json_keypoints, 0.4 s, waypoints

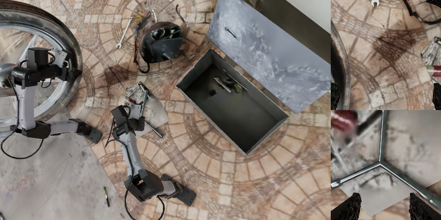R 211 17 102, 22 23 -95, 39 -91 -13, 51. L 281 360 298, 47 2 -88, 1 -100 -1, 94. Camera 280 -428 1215, 4 30 -95, 49 -84 -24
{"right": {"points": [184.8, -10.5, 215.8, 197.0, 49.1, 106.5, 224.9, -15.3, 97.4]}, "left": {"points": [224.8, 358.3, 403.7, 281.3, 303.2, 296.9, 280.2, 417.2, 298.3]}}

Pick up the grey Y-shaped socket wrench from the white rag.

{"right": {"points": [203.4, 24.3, 192.1, 221.9, 77.6, 81.0, 244.7, 14.6, 74.9]}}
